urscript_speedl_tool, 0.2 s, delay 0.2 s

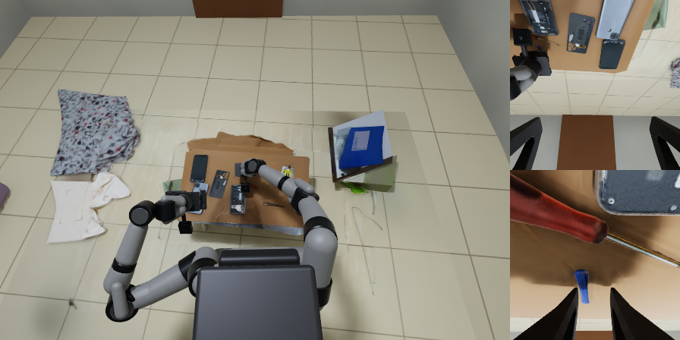R -76 1206 671, -2 91 42, -100 -2 -2, 26. L -257 898 396, -1 81 58, -100 0 -2, 89. Camera 1226, -2 87 49, 100 2 0

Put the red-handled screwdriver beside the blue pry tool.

speedl(in_tool([0.037, -0.027, -0.092, -0.09, -0.01, -0.17]), a=5) # right
rq_move(172) # right
speedl(in_tool([0.000, 0.000, 0.000, 0.00, 0.00, 0.00]), a=5) # left
rq_move(2) # left
